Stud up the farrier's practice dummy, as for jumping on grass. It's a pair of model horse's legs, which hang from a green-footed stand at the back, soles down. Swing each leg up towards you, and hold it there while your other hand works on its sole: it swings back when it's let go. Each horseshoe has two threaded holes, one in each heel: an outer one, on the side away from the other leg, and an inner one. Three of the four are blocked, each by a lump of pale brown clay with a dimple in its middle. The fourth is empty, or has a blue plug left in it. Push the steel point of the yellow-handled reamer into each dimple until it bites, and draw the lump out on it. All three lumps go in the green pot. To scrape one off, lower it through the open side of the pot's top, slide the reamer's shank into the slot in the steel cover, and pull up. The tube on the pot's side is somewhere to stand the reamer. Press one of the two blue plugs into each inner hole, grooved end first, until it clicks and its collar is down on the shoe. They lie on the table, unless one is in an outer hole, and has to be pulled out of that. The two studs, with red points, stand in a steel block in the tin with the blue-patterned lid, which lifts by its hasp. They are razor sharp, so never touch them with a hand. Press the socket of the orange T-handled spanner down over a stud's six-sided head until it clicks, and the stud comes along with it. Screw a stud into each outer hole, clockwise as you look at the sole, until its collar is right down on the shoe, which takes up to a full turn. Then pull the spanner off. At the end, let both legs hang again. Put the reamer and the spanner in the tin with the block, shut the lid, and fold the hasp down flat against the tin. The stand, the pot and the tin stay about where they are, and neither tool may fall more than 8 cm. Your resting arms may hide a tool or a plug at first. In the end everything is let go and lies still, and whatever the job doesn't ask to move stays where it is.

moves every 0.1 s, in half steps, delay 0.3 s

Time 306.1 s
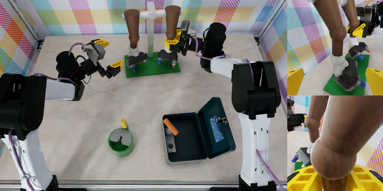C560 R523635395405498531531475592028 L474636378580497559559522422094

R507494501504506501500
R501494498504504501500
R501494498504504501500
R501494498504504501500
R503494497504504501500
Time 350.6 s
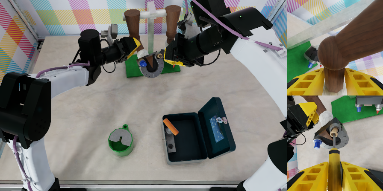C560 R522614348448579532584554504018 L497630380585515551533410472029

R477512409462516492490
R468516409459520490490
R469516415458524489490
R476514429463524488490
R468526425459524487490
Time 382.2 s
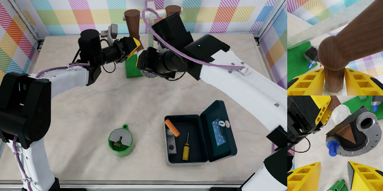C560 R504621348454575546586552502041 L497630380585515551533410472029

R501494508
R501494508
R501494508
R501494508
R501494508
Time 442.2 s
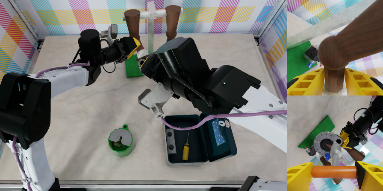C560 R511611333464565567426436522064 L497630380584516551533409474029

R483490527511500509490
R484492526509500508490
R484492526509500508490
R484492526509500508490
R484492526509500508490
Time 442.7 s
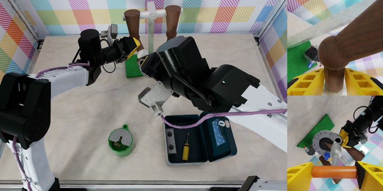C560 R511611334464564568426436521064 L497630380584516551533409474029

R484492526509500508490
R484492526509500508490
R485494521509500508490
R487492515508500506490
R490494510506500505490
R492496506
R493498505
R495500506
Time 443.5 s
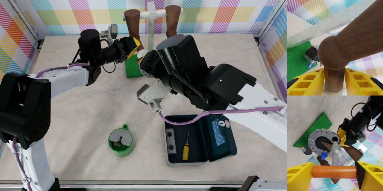C560 R510610337463561570428434520064 L497630380584516551533409474029

R493500505
R493500505
R496500505
R496500505
R495500503
R495500503
R496500505
R496500505
R496500505
R496502502500500500490
R494504501497500497490
R494508498493498496490
R495506493491498495490
R497496495494498498490
R497488495
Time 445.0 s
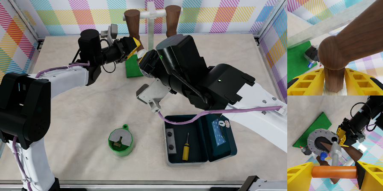C560 R509611337463562569427434520064 L497630380584516551533409474029

R498486496
R497488497
R497488497
R497486497
R497486497
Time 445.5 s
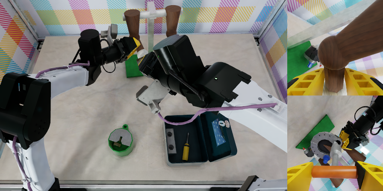C560 R509613337464565567426437522064 L497630380584516551533409474029

R497486497
R497486497
R497486497
R497488497
R497492497
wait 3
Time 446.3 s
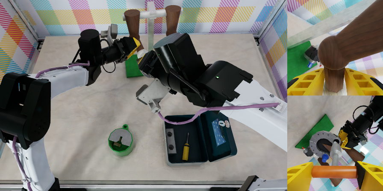C560 R509611337464564567426436521064 L497630380584516551533409474029

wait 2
R495502503
R492504509
R490510515
R489512517
R489512520498504506490
R489510522497508510490
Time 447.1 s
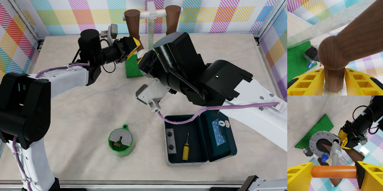C560 R509612337464565567426437522064 L497630380584516551533409474029

R488514524493514518490
R490512525492520522490
R491506524490524531490
R491508524486526533490
R490512525484528536490
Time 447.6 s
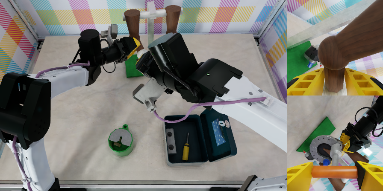C560 R507615338465567565428436527064 L497630380584516551533409474029

R490516525482530537490
R488516524487522528490
R489516522492516519490
R489516522497508513490
R491516521498506509490
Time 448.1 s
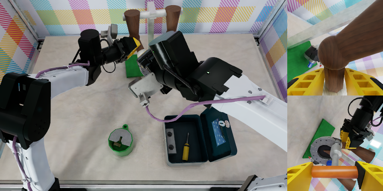C560 R507614340463566566445428542064 L497630380584516551533409474029

R495508516501504508490
R497506510
R497506510
R497506510
R497508510
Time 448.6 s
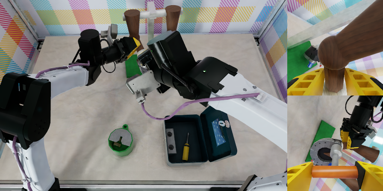C560 R506616341463566566451426547064 L497630380584516551533409474029

R497508510
R497508510
R498508509
R498508509
R498508509
R498508509
R498508509
R498508509
R498508509
R496508507
R496508507
R496508507494510513490
R497508510490520525490
R497508510484528536490
R497508510480532540490
R496510512479536545490
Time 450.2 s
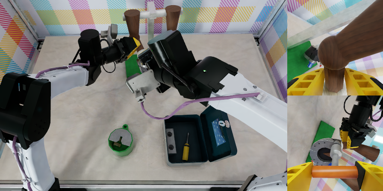C560 R506615342463566566455425549064 L497630380584516551533409474029

R497510513479536545490
R497512513478538546490
R497512513478538546490
R497512513478538546490
R497512513478538546490
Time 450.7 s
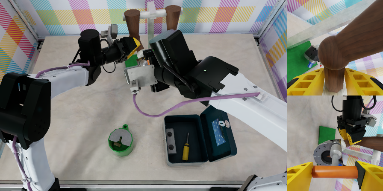C560 R505615342461565565483425564064 L497630380584516551533409473029

R499514514478538546490
R499514514478538546490
R499514514476538545490
R499516514476538545490
R499516514476538545490
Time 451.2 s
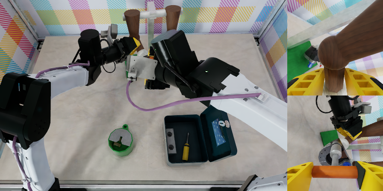C560 R505615342459563566518435574064 L497630380584516551533409473029

R499516514476538545490
R500518513476538545490
R500518513477538543490
R500518513477538543490
R498518512477538543490
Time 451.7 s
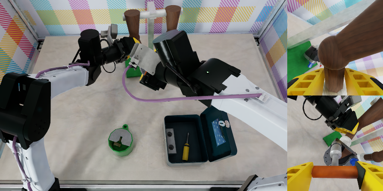C560 R505615343458562567549454574064 L497630380584516551533409473029

R498520512476538545490
R498520512476538545490
R498520512476538545490
R498520512477538543490
R500520510476538542490
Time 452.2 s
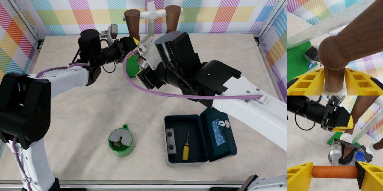C560 R506614344457559568574480564064 L497630380584516551533410473029

R500520510476538542490
R498522509476538542490
R498522509477538543490
R498522509477538543490
R498522509476538542490
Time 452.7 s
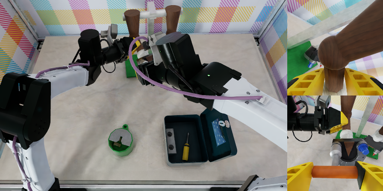C560 R506615344457558569588509546064 L497630380584516551533410473029

R496522507476538542490
R496522507476538542490
R496522507477538541490
R495524506477538541490
R493524505479536542490
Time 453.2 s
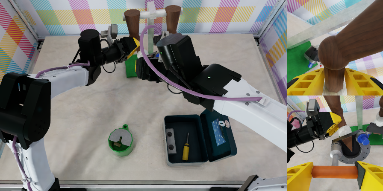C560 R507615344458557571590538522064 L497630380584516551533410473029

R493524505479536542490
R495524506477538541490
R495524506477538541490
R495522506477538541490
R495522506477538541490
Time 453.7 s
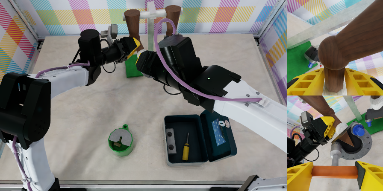C560 R507615345459556572578562496064 L497630380584516551533410473029

R493522505477540541490
R492522506477540541490
R492522506477540541490
R492522506477538541490
R492522506477538541490
